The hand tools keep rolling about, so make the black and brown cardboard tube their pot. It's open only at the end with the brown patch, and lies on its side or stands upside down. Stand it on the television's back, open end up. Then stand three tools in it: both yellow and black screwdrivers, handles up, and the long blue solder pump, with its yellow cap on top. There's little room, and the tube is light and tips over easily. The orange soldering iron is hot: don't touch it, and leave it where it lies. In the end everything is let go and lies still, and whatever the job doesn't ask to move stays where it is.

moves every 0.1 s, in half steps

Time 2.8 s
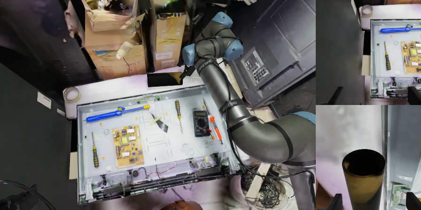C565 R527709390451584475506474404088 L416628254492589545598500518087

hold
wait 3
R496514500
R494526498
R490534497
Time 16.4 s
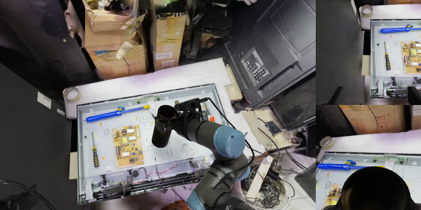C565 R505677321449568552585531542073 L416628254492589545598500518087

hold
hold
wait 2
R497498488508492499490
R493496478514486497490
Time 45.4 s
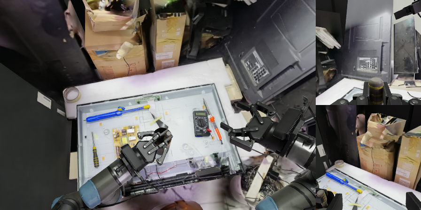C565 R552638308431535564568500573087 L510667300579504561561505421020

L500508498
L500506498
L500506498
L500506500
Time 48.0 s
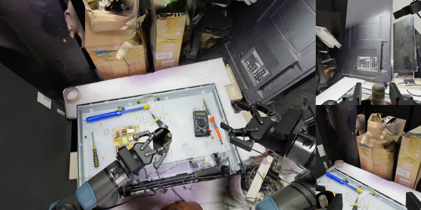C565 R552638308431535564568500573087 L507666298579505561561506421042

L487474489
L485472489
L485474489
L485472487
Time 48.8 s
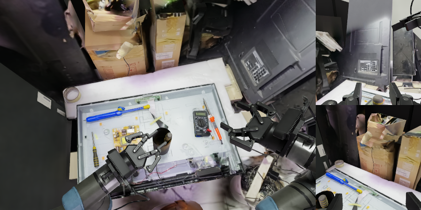C565 R552638308431535564568500573087 L502657294579505561561506421042

L496492496
hold
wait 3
L496502504498498500500
L485506517492492497500
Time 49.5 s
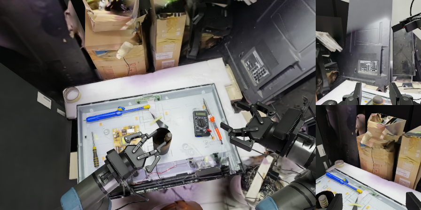C565 R552638308431535564568500573087 L502656295579506561561505421042

L466514536484482497500
L446524553476470498500
L428536561468462500500
L412552560460456499500
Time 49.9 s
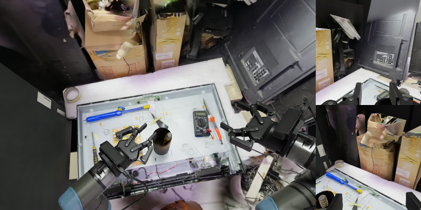C565 R552638308431535564568500573087 L492661304566516573575493434042

L398568553454452501500
L387584541450448503500
L378598520447446507500
L372608495445446510500
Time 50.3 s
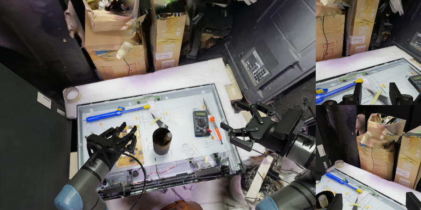C565 R552638308431535564568500573087 L471677310539542582592478467042

L374612469443448514500
L377612446441450514500
L387604424443454516500
L396592411447458518500
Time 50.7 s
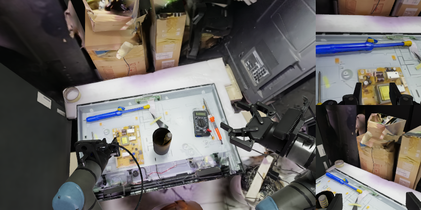C565 R552638308431535564568500573087 L449697300510572568598482504042

L408578404451464519500
L422562407457470517500
L437546416465478514500
L456530433473484512500
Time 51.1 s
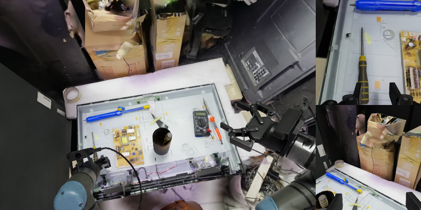C565 R552638308431535564568500573087 L436708284492588547597496524042

L473518456484490507500
L489508481492496503500
L496502496
hold
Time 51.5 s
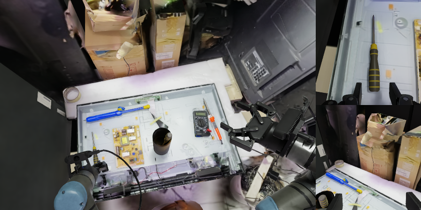C565 R552638308431535564568500573087 L434709280488590542596500527042

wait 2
L500508504
L497516508
L497522510
L499520508
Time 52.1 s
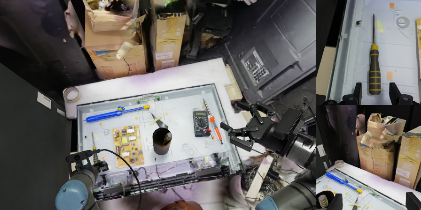C565 R552638308431535564568500573087 L433712281488590542596500527042

L499518508
L500516506
L500512506
L500510504
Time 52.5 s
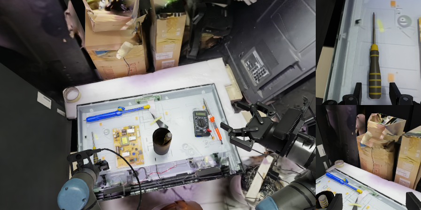C565 R552638308431535564568500573087 L433714282488590542596500527042

L500510504
L498512504
L500512504
L500510504
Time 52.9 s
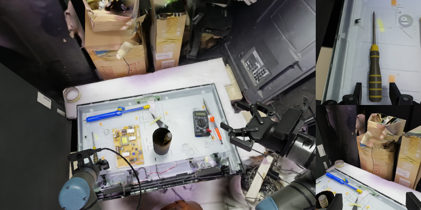C565 R552638308431535564568500573087 L433716283488590542596500527042

L500508504
L500508504
L500506504
L500506502
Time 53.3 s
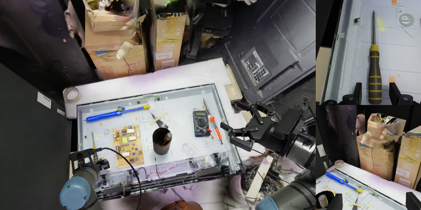C565 R552638308431535564568500573087 L433717283488590542596500527042

L500506502
L500506502
L500506502
L500506502
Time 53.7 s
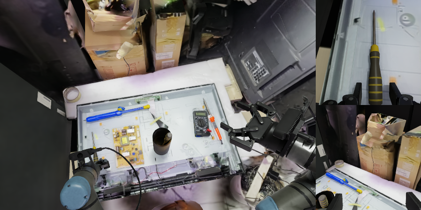C565 R552638308431535564568500573087 L433718284488590542596500527042

L500506502500502500500
L500506504
L500506504
L500506502
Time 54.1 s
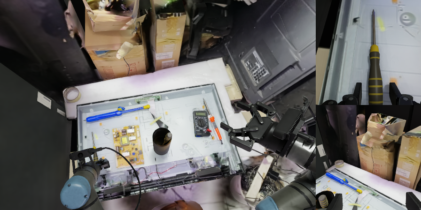C565 R552638308431535564568500573087 L433719284488590542597500526042

L500506502
hold
hold
hold
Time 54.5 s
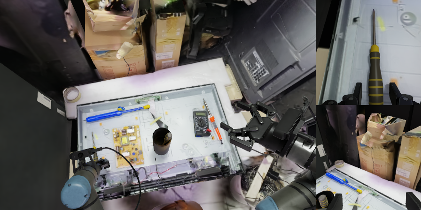C565 R552638308431535564568500573087 L432720284488590542597500526042

hold
L502500500500500500460
L502500500500500500460
L500500500500500500460
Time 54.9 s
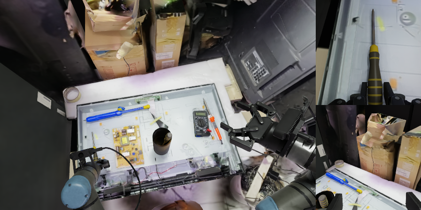C565 R552638308431535564568500573087 L433720284489590542597500526026

L500500500500500500473
L500500500500500500480
L500500500500500500480
L500490500500500500480
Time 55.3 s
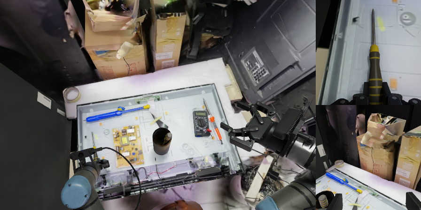C565 R552638308431535564568500573087 L433720284489590542597500526020

L500480500
L500470500
L500470500
L500470502
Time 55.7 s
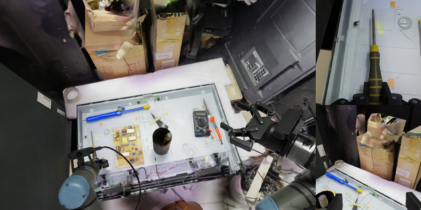C565 R552638308431535564568500573087 L433715284489590542597500526020

L498470502
L498470502
L500470500
L500480500
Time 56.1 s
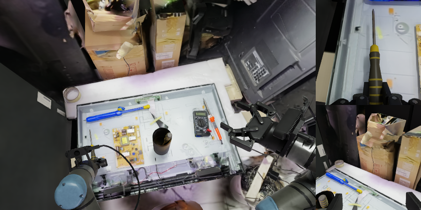C565 R552638308431535564568500573087 L433710284489590542597500526020

L500490500
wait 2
L502498502
L510496507500498494490
L521494513499494484490
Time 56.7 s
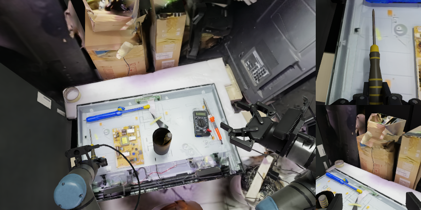C565 R552638308431535564568500573087 L434710285490590542596498527020

L535488520498490476490
L546482525494486470490
L558474528492484463490
L568466531491480455490
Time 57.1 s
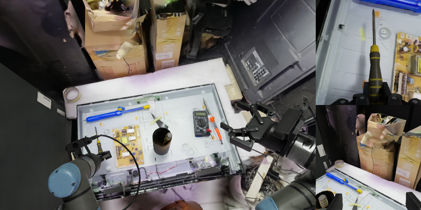C565 R552638308431535564568500573087 L442706289505592538591480536020

L576454529487478451490
L584442528483474449490
L591430524480472447490
L595418518476468444490
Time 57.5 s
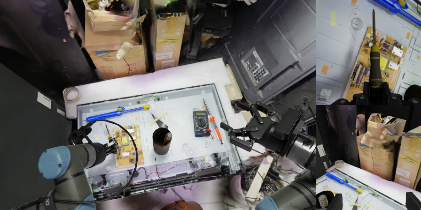C565 R552638308431535564568500573087 L458696294530590531573457553020

L599404515472466442490
L600390511468466442490
L598380509464466443490
L594372504462466445490
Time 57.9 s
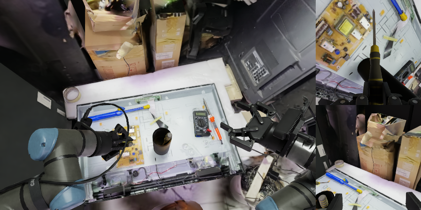C565 R552638308431535564568500573087 L476676296556580522542450576020

L590368500459466447490
L584364498457466449490
L576364497457470453490
L569368495459472457490
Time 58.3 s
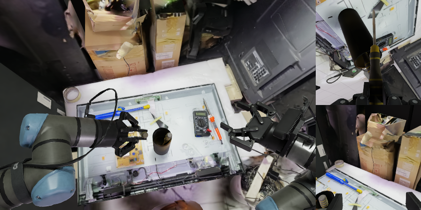C565 R552638308431535564568500573087 L490652296575565516510465593020

L561378494460474461490
L553388493464478466490
L544404497468482472490
L534420496474486476490
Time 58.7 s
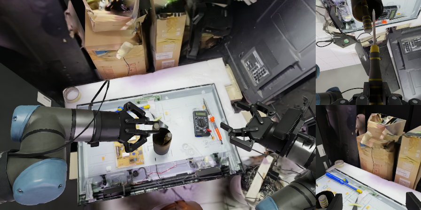C565 R552638308431535564568500573087 L500633295585551514492486599020

L524442498479488483490
L514462497489494489490
L506484498496498496490
L502494498
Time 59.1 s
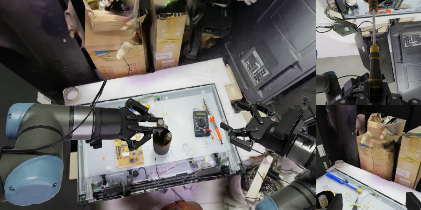C565 R552638308431535564568500573087 L502626294587547514487493599020

hold
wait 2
L500512500
L500524500
L500534500
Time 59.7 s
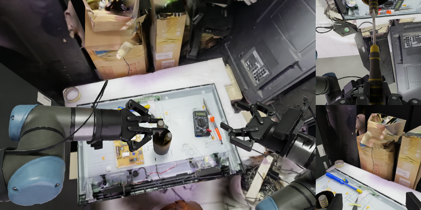C565 R552638308431535564568500573087 L502629294587546514488493599020

L500532500
L500532502
L500532502
L500534502
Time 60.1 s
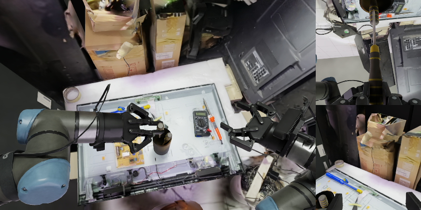C565 R552638308431535564568500573087 L502634294587547514488493599020

L500532500
L500534500
L500534500
L500536502
